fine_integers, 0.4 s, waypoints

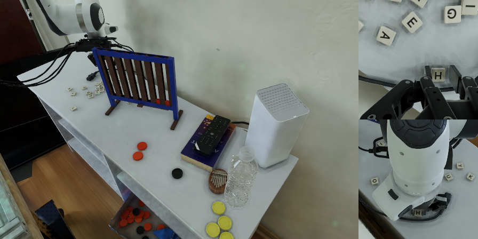R 576 327 16, -1 -1 -100, -70 71 0, 31. Camera 181 -580 563, 49 54 -69, 71 -71 -5
57624,32650,1586,11873,-28961,21,3115

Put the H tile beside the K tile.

57964,32760,1567,11975,-29039,53,3085
